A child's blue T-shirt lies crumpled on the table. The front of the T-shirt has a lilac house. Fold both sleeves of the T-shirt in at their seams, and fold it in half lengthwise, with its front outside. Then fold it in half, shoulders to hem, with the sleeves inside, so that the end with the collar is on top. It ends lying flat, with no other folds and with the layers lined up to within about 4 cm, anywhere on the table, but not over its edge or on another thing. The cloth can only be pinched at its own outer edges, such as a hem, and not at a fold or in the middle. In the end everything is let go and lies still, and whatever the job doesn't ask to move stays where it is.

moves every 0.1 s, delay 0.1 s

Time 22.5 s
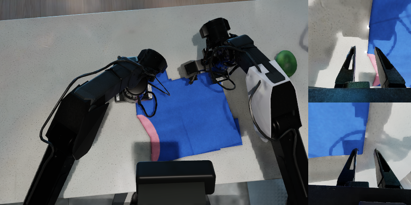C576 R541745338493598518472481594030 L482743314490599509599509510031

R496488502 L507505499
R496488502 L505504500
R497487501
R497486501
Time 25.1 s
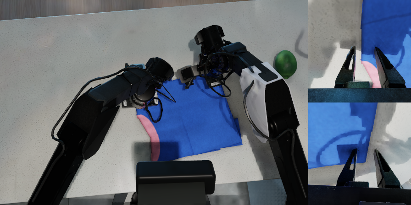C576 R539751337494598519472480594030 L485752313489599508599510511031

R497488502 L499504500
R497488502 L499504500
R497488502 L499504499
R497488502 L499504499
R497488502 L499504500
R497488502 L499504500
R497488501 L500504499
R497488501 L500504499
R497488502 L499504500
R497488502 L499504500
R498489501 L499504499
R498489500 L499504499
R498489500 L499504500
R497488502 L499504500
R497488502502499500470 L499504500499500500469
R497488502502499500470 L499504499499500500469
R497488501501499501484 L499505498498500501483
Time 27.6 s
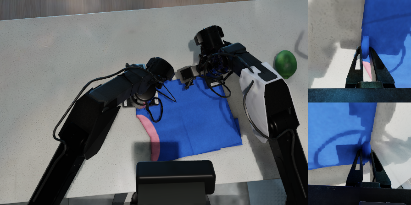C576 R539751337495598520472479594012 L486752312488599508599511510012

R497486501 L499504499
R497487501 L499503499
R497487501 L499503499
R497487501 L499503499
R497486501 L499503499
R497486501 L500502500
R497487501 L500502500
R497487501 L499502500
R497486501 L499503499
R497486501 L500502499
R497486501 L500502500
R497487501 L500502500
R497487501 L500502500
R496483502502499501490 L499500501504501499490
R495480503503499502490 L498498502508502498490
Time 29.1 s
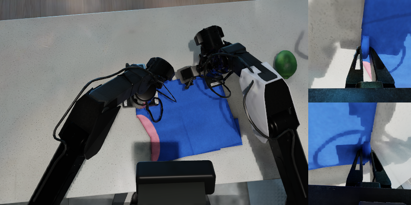C576 R539751337495598520472479594012 L486752313489599509599510510012

R494476503505500502490 L497494503513504496490
R494472503506500502490 L494491501515505496490
R492467505507500502490 L493488500516505496490
R493466506507500502490 L495486501517505495490
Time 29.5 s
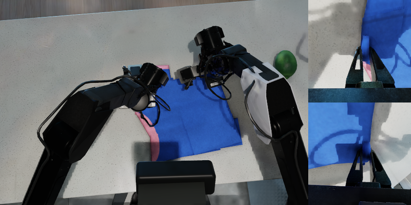C576 R538748337494597525473474593012 L484750315496595530600503505012

R493468505507499503490 L495485502518505494490
R493468504507500503490 L495484503518505494490
R493468504507500502490 L494484503518505495490
R492468504507500502490 L494485504519504495490
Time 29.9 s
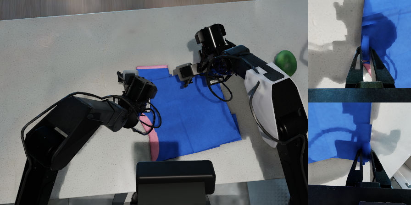C576 R537741339492594532474467591012 L483746317506585553600495497012

R493468504507500503490 L494485503519504494490
R493468504507500503490 L494485503518505494490
R493466505508500502490 L491484505517505494490
R491465506508500502490 L490483507517505494490
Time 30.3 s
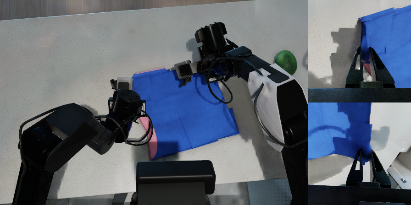C576 R535735340490592539475460588012 L482740319517567572598489487012

R485461509510501504490 L484480513516507495490
R481457513513501504490 L479478516514510496490
R477453515515501504490 L472472523514511496490
R474451516516501505490 L468467527514512496490
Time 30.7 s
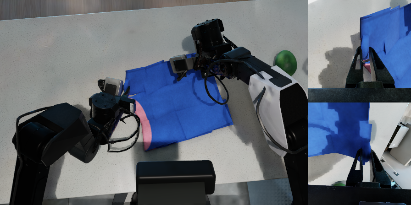C576 R530725345489585551478448582012 L476733324534551579594487468012

R473450517516501505490 L466464530514511495490
R473448518516501505490 L466464530514511496490
R475449516516501506490 L468464528514512496490
R476451514515501505490 L470464527514512496490
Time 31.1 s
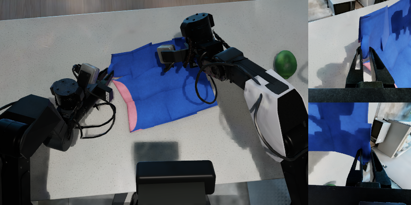C576 R520712352486573567483431571012 L466721333553535577584488447012

R483456506511501504490 L477468518512513496490
R487458501509500504490 L484471510510514496490
R495463494506500502490 L492475502508515497490
R500462490505500502490 L496477498507516498490
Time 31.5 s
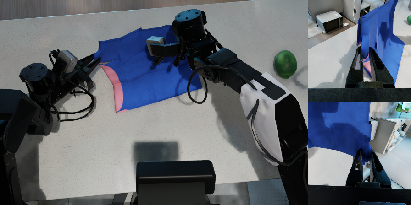C576 R515703354485565574486424564012 L461712337571521567570491429012

R501466490503500502490 L498480497505513498490
R501470491 L498483498504509498490
R501478494 L499489499503504499490
R500482496 L498493501
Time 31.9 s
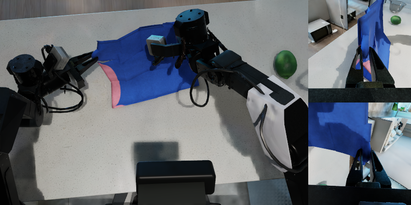C576 R516697351485563576486423562012 L461707335581517557559492419012

R500484498 L499494501
R500484498 L499494501
R500485498 L499494501
R500485497 L499494501
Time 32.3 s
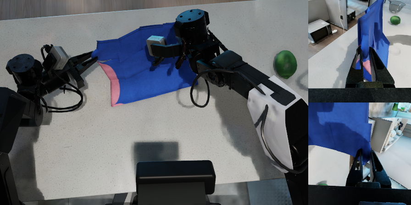C576 R516697351485564576486423562012 L461707335581517557559492419012

R500485497 L499494501
R500485498 L499496501
R500484498 L500498500
R500484498
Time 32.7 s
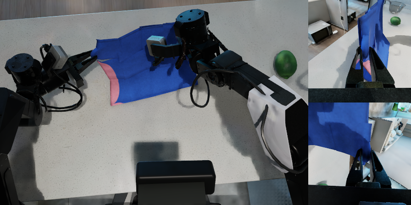C576 R516697351485564576486423562012 L460706336580516557559493419012

R500485498
R500485497
R500485497
R500485497
R500484498
R502479489499499501490 L502495492502504500490
R504475480496499500490 L504490484504508500490
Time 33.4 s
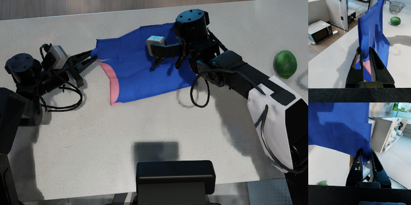C576 R516698350485565575486424563012 L461705335582516555557494418012

R505467471495500500490 L504486476506511501490
R506465466494500500490 L504485472507512501490
R505468469495499500490 L504488476505509500490
R507474468496499500490 L504493474504509501490
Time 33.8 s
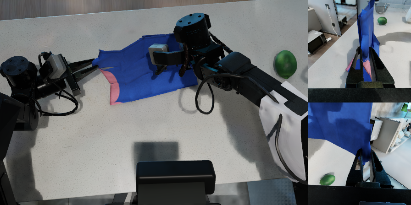C576 R518691339487573567484431571012 L463700325589512543544502410012

R508480464496500500490 L506496469505511501490
R508482464496499500490 L505497471504510501490
R508484464498499500490 L505502470503509502490
R510489462498499500490 L506504467503509502490
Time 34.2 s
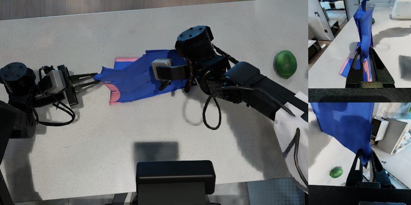C576 R521690327489577562484437576012 L465699313594511531530511405012

R508491461498499501490 L507505467503508501490
R509494463498499501490 L507509468502507501490
R508498463498499501490 L508513467502506501490
R509502463 L508515466502506501490
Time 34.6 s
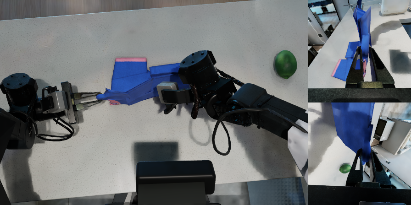C576 R524693313489580558483441579012 L468702301597512523520517404012

R506497476 L506510478501504501490
R506499477499499501490 L505512480501503501490
R507503472 L506516474503504502490
R509506466499499501490 L508521468502505502490
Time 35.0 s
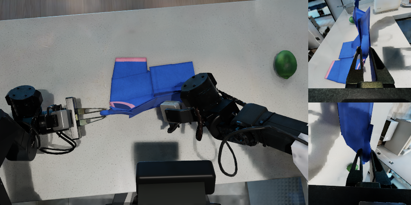C576 R525698303489581557483442580012 L470706292597513518515524404012

R507502476 L506514478500503501490
R506504479 L505517480500503502490
R506510476 L505523478503503504490
R507515470 L506528473502504504490
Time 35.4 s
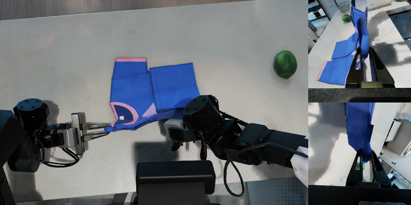C576 R528704294489582556483443580012 L471713283598516515509529405012

R505508480 L504519481500503503490
R504508483 L504519484500502503490
R504514482 L505523482503503505490
R506522476502499501490 L505532476502504506490
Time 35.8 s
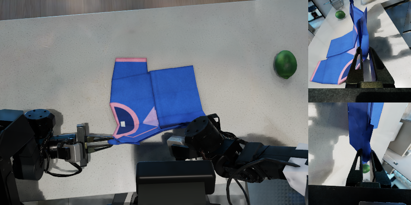C576 R529711287488582557484442580012 L473721276597521512504535406012

R505513483 L504521483499503503490
R504513483500499500490 L504518483499505503490
R503517481500500501490 L504520482503507503490
R504520478 L505521481501507503490
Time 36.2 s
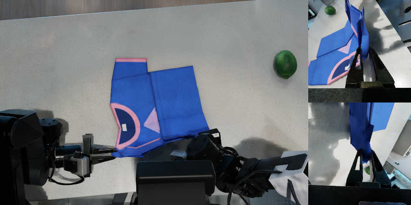C576 R531720280488581558484441579012 L474729269596526506496538408012

R505520479498499499490 L504521481500507503490
R504515483498499500490 L504516484501507502490
R502511486498499500490 L504512487500506501490
R501508488 L503510489500505500490
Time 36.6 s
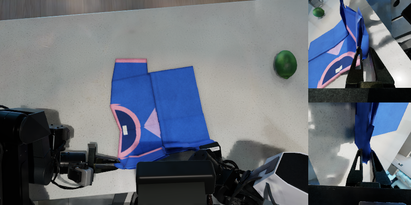C576 R533729273490583555483444581012 L476735263596529499487540409012

R500504492 L502508491500504500490
R500502494499500501490 L502507493499504501490
R500501495 L502506494499503501490
R499500495 L502505495500503500490
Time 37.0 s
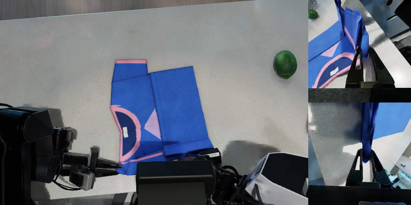C576 R533733270491584553483446582012 L476738261595529494482541410012

R499501495 L502505494
R499500495 L502505494499502501490
R500500495500499501490 L502505494500503501490
R499498497 L501503495
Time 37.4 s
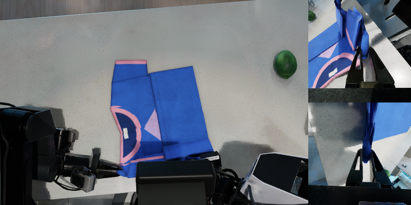C576 R534735268490584553482446582012 L476739259595530492479542412012

R499496499500499501519 L501502498499501500519
R498494500500500501519 L501501498499500500519
R498494500500500501514 L501501498499500500514
R497493501 L501501498
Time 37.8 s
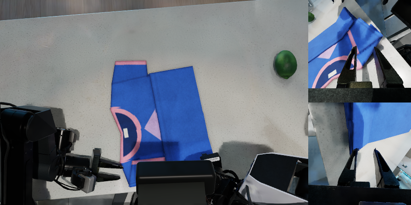C576 R534736268491585552482447583029 L477740259595530492479543412029

R498493501 L500501498
R497493501 L500501498
R497493501 L500501498
R497493501 L500501498
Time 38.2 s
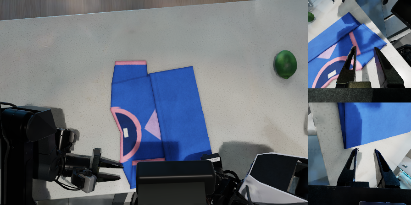C576 R535736267491585552482447583029 L477740259595530491479542412029

R497493501
R497493501
R498495501
R499496501
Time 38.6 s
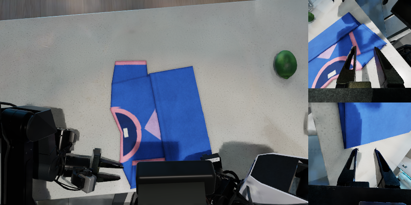C576 R534735267491585552482447583029 L477740259595530491479542412029

R499498500
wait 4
R499481506
R498463512
R493469515500505504500
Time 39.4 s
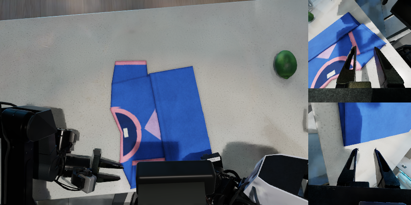C576 R535729269492586551480449583029 L477740259595530491479542412029

R490488513499508506500
R491505511495511504500
R490508514493515505500
R488507518493517506500
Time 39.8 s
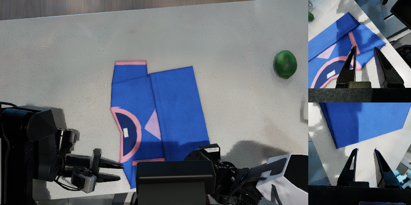C576 R529726273491587548499451587029 L477740259595530491479542412029

R488507518492517506500
R488508518492517505500
R488507518492518505500
R487508518492517506500
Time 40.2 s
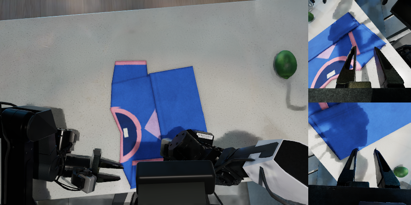C576 R524728280495592540526463589029 L477740259595530491479542412029

R487508518493517506500
R488508518493517506500
R488508518492517506500
R488508519492517506500
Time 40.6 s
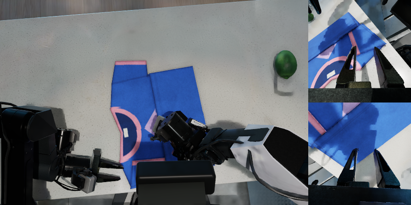C576 R519731286494595531550476583029 L477740259595530491479542412029

R488508519493517505500
R488508518493517505500
R488508517492517506500
R488508518492517506500
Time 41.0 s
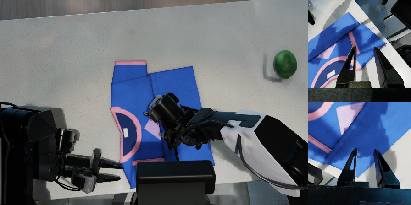C576 R513733292492597522571490570029 L477740259595530491479542412029

R488508519492517506500
R488509518492517506500
R489509518493518506500
R489510518493518506500
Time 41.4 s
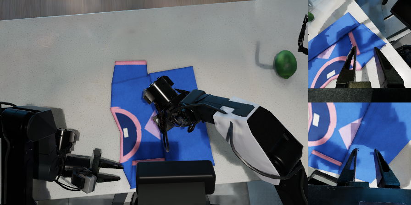C576 R507735299487598514587504549029 L477740259595530491479542412029

R490511516493515505500
R494509511495509503500
R496509508496508503500
R496508507496509503500
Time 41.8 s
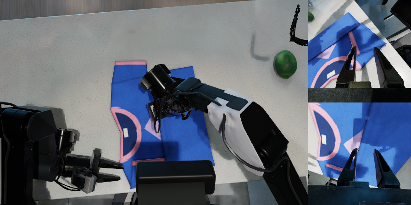C576 R504738303483598508593513534029 L477740259595530491479542412029

R497508508497508502500
R498508506497507502500
R499507504498505502500
R499506504498504501500
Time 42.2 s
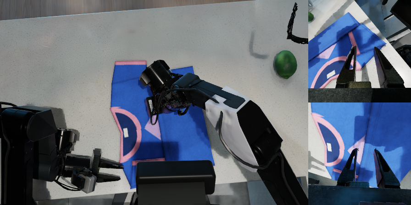C576 R502740305480598507595517524029 L477740259595530491479542412029

R498507505497505501500
R498508505497506502500
R500506504498504501500
R502504502
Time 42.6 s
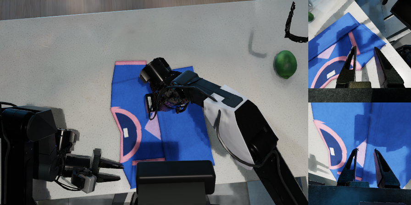C576 R501741307479598505596520517029 L477740259595530491479542412029

R501502501
R502502501
R502502501
R501502501
R501502501
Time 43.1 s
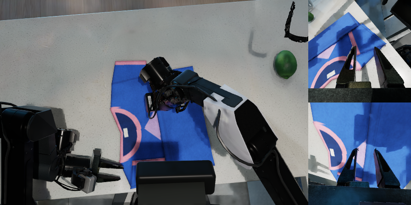C576 R501741307478598505596520517029 L477740259595530491479542412029

R502502500
R502502500
R502502500
R502502500
R502502500
R501502500
R502502500
R501501501
R501509500
R501515499
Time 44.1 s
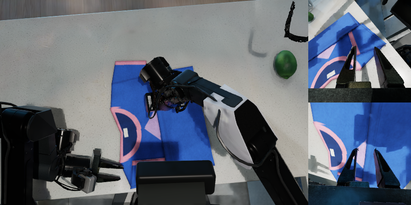C576 R501741307478597506596521517029 L477740259595530491479542412029

R502516498
R503516497
R503513499
R502511499
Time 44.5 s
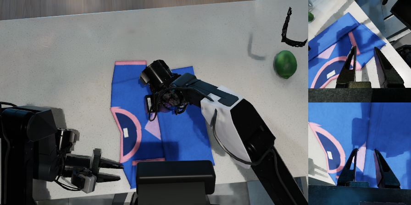C576 R501746306478597505596521517029 L477740259595530491479542412029

R502511499
R502511499
R503511500
R503511500
